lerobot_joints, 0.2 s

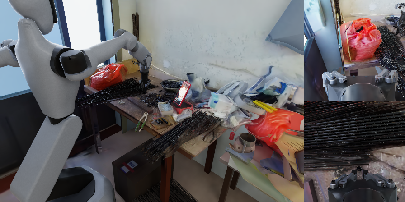R joints -142 -89 53 42 92 -36 -53, 650 -127 -1, 2 4 -100, 87 -49 0, 12. L joints 134 -52 -110 -124 -52 34 49, 300 437 220, 74 -33 -58, -40 -92 1, 90. Camera -518 -931 681, 75 47 -47, 53 -85 0
{"right_j1.pos": -141.6, "right_j2.pos": -88.6, "right_j3.pos": 52.5, "right_j4.pos": 42.0, "right_j5.pos": 92.4, "right_j6.pos": -36.1, "right_j7.pos": -53.2, "right_grip.pos": 14, "left_j1.pos": 133.9, "left_j2.pos": -51.7, "left_j3.pos": -110.5, "left_j4.pos": -123.8, "left_j5.pos": -52.1, "left_j6.pos": 33.7, "left_j7.pos": 49.2, "left_grip.pos": 100}

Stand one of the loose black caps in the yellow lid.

{"right_j1.pos": -137.6, "right_j2.pos": -87.8, "right_j3.pos": 52.4, "right_j4.pos": 45.4, "right_j5.pos": 92.4, "right_j6.pos": -36.8, "right_j7.pos": -54.3, "right_grip.pos": 10, "left_j1.pos": 133.9, "left_j2.pos": -51.7, "left_j3.pos": -110.5, "left_j4.pos": -123.8, "left_j5.pos": -52.1, "left_j6.pos": 33.7, "left_j7.pos": 49.2, "left_grip.pos": 100}
